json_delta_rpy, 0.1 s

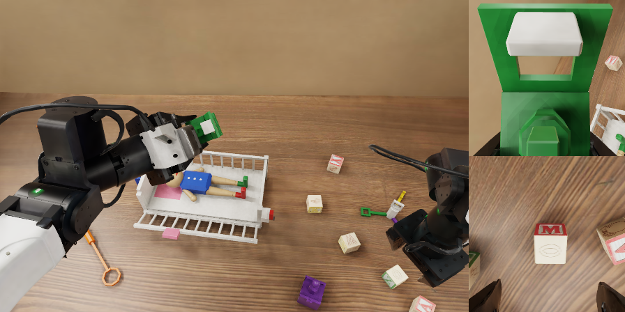R 241 -286 94, 1 0 -100, -86 -51 -1, 59. L 361 92 295, 66 -71 -25, -66 -39 -64, 39. Camera 7 -5 703, 60 6 -80, 5 -100 -4

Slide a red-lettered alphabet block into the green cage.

{"left": {"grip": 0.30}}
